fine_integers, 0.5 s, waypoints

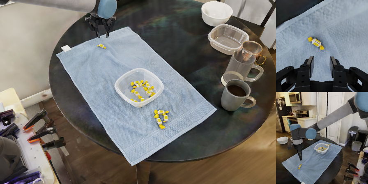R 577 296 103, 0 0 -100, 86 -51 0, 29. Camera 219 -508 768, 35 51 -79, 82 -57 0
57659,29632,10310,-27266,-15588,18,2935

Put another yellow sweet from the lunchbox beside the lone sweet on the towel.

59585,10534,9488,-26321,-17141,7,2934
